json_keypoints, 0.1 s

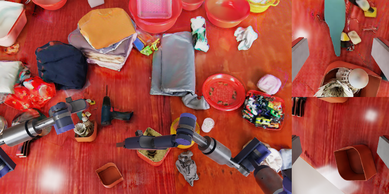R 318 62 206, 17 70 -69, 14 -71 -69, 74. L 527 316 140, 40 7 -91, 28 -96 5, 61. Camera -20 -24 1284, 47 0 -88, -3 -100 -1
{"right": {"points": [298.1, -22.3, 289.1, 311.7, 95.4, 238.3, 325.2, 28.2, 173.6]}, "left": {"points": [479.0, 308.1, 249.5, 538.4, 277.3, 141.9, 515.5, 354.9, 137.6]}}

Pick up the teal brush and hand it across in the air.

{"right": {"points": [324.8, -19.2, 294.1, 324.6, 96.3, 236.9, 362.3, 30.7, 181.4]}, "left": {"points": [510.3, 320.3, 237.8, 575.9, 293.4, 133.0, 556.8, 371.8, 132.0]}}
